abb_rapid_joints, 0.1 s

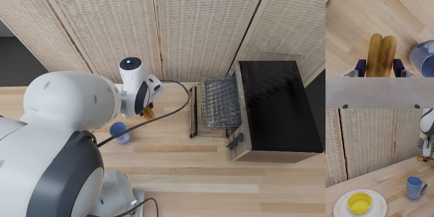R joints 26 -8 -43 -155 -13 147 -4, 383 -104 176, -3 -1 -100, -66 75 1, 48. Camera 0 -249 927, 46 8 -89, 4 -100 -7
MoveAbsJ [26.2,-8.1,-42.8,-155.2,-12.7,146.9,-3.9], vmax, fine, tool0;
g_MoveTo 47.7;

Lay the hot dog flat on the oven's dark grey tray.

MoveAbsJ [25.9,-0.5,-46.5,-149.2,-8.2,148.7,-20.7], vmax, fine, tool0;
g_MoveTo 42.4;
